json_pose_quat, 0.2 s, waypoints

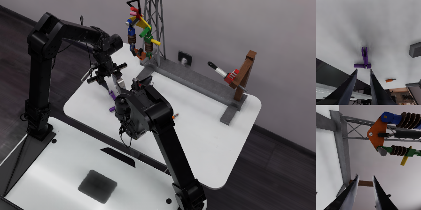R 337 30 171, 100 -5 0, 0 11 99, 31. L 304 193 68, -13 -24 -96, 87 -49 1, 30. Camera -399 -397 1233, 51 27 -82, 48 -88 0
{"right": {"position": [0.337, 0.030, 0.171], "rotation": [0.539, 0.483, 0.517, 0.458], "gripper": 0.031}, "left": {"position": [0.304, 0.193, 0.068], "rotation": [0.072, 0.856, 0.498, -0.116], "gripper": 0.030}}

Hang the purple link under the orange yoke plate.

{"right": {"position": [0.335, 0.030, 0.171], "rotation": [0.457, 0.561, 0.430, 0.539], "gripper": 0.032}, "left": {"position": [0.304, 0.193, 0.048], "rotation": [0.066, 0.856, 0.500, -0.114], "gripper": 0.031}}
